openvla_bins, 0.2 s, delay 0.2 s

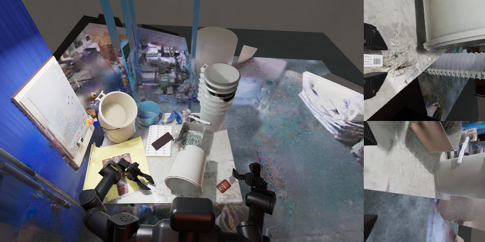R 388 306 1210, -19 -22 96, 98 -16 16, 108. L -210 434 1222, 74 64 23, -41 69 -59, 39. Camera 1256, 2 -64 -77

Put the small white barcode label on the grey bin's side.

128 128 128 128 128 128 255 128 130 131 128 127 126 95
